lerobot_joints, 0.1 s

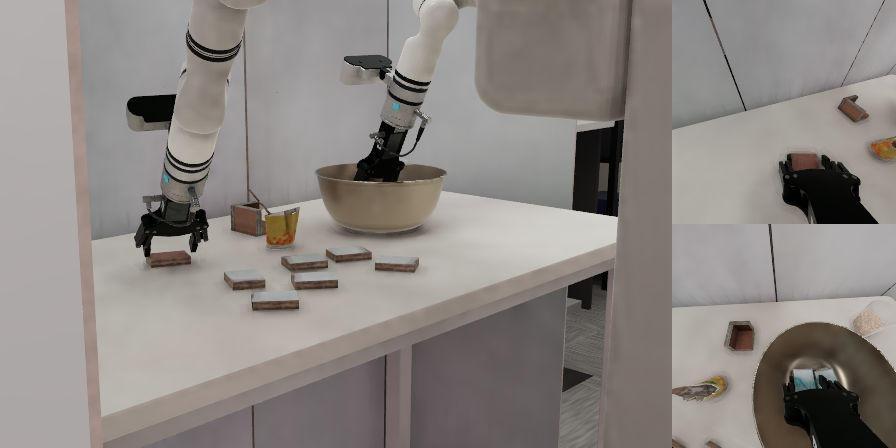R joints 54 93 -144 -60 50 49 56, 481 -210 59, 41 -2 -91, -4 -100 0, 52. L joints -49 -100 -18 -38 19 0 71, 530 161 28, 63 -29 -72, -41 -91 1, 61. Camera -524 913 326, 68 -70 -21, -72 -70 0
{"right_j1.pos": 53.8, "right_j2.pos": 92.6, "right_j3.pos": -143.6, "right_j4.pos": -59.6, "right_j5.pos": 49.6, "right_j6.pos": 49.1, "right_j7.pos": 55.8, "right_grip.pos": 83, "left_j1.pos": -49.2, "left_j2.pos": -99.8, "left_j3.pos": -17.6, "left_j4.pos": -37.8, "left_j5.pos": 18.6, "left_j6.pos": 0.5, "left_j7.pos": 71.3, "left_grip.pos": 98}

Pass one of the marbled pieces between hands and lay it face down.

{"right_j1.pos": 53.5, "right_j2.pos": 94.2, "right_j3.pos": -144.0, "right_j4.pos": -57.1, "right_j5.pos": 49.6, "right_j6.pos": 47.5, "right_j7.pos": 55.0, "right_grip.pos": 82, "left_j1.pos": -39.9, "left_j2.pos": -96.1, "left_j3.pos": -28.0, "left_j4.pos": -52.1, "left_j5.pos": 22.9, "left_j6.pos": 4.8, "left_j7.pos": 73.7, "left_grip.pos": 100}
